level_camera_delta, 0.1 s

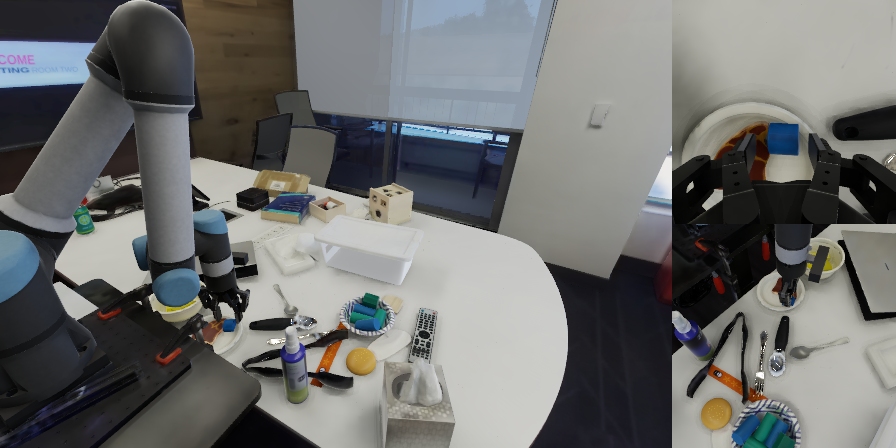R -296 614 661, 0 100 0, 99 0 -14, 48. Camera 658, 0 46 89, 100 1 0

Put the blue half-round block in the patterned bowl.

R501505499500501500501
